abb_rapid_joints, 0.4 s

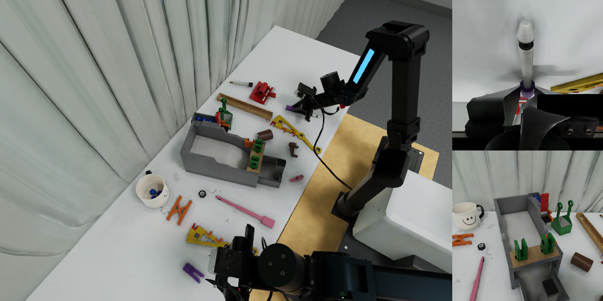R joints -25 119 32 42 -27 -27, 372 -324 16, 73 20 -66, -25 97 1, 20. L joints 24 41 33 -22 1 -1, 261 378 282, 78 37 -51, -43 90 0, 43. Camera 192 420 874, 30 -42 -86, -83 -56 -1
T_ROB_R: MoveAbsJ [-24.7,119.5,31.7,41.9,-27.1,-26.6], vmax, fine, tool0;
T_ROB_R: g_MoveTo 19.6;
T_ROB_L: MoveAbsJ [24.2,41.1,33.4,-21.8,0.6,-0.6], vmax, fine, tool0;
T_ROB_L: g_MoveTo 43.2;

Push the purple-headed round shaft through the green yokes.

T_ROB_R: MoveAbsJ [-24.6,117.1,31.8,39.4,-26.8,-26.4], vmax, fine, tool0;
T_ROB_R: g_MoveTo 0.0;
T_ROB_L: MoveAbsJ [22.7,43.7,34.4,-19.3,1.8,2.8], vmax, fine, tool0;
T_ROB_L: g_MoveTo 44.3;
